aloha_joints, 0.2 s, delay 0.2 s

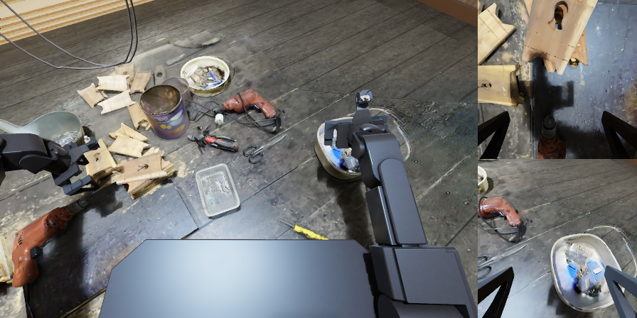R joints -6 11 0 -95 -1 1 45, 600 -274 303, 83 -9 -55, 0 -99 17, 99. L joints 20 -45 -11 55 14 -68 -44, 493 471 200, 13 -16 -98, -80 -60 -1, 99. Torso joints 327. Base. Camera 217 24 769, 50 0 -87, 0 -100 0
[0.352, -0.787, -0.184, 0.959, 0.249, -1.182, -0.761, 0.99, -0.100, 0.185, 0.004, -1.664, -0.021, 0.013, 0.783, 0.99, 0.327, 0.000, 0.000, 0.000]

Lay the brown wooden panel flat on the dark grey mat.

[0.504, -0.732, -0.351, 0.879, 0.019, -1.243, -0.536, 1.00, -0.100, 0.185, 0.004, -1.664, -0.021, 0.013, 0.783, 0.99, 0.327, 0.000, 0.000, -0.001]
